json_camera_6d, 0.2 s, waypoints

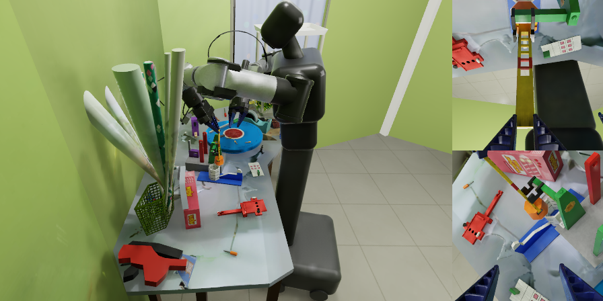R 38 -123 1319, -30 93 -19, -60 -3 80, 59. L -37 -87 1200, 50 76 42, 18 -56 81, 17. Camera 886, 0 -82 -57
{"right": {"position": [0.038, -0.123, 1.319], "rotation": [-0.740, -0.355, -0.571, -0.601, -0.031, 0.798], "gripper": 0.059}, "left": {"position": [-0.037, -0.087, 1.200], "rotation": [-0.848, 0.331, 0.414, 0.176, -0.560, 0.809], "gripper": 0.017}}

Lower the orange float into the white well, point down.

{"right": {"position": [0.038, -0.123, 1.319], "rotation": [-0.741, -0.355, -0.570, -0.600, -0.031, 0.799], "gripper": 0.060}, "left": {"position": [-0.040, -0.086, 1.201], "rotation": [-0.847, 0.333, 0.414, 0.175, -0.562, 0.809], "gripper": 0.000}}
